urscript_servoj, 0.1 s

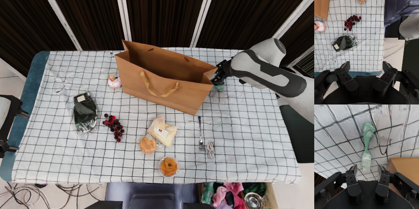R joints -46 55 45 -93 -9 136 55, 698 -273 67, 10 47 -88, -95 30 6, 54. L joints 7 -38 12 -145 9 108 60, 329 385 352, -1 1 -100, -100 1 1, 85. Camera 234 11 840, 37 -1 -93, 3 -100 3
servoj([-0.7997, 0.9630, 0.7776, -1.6217, -0.1657, 2.3741, 0.9546]) # right
rq_move(92) # right
servoj([0.1266, -0.6603, 0.2150, -2.5298, 0.1489, 1.8763, 1.0471]) # left
rq_move(0) # left

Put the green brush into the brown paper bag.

servoj([-0.8041, 0.9528, 0.7798, -1.6329, -0.1637, 2.3679, 0.9596]) # right
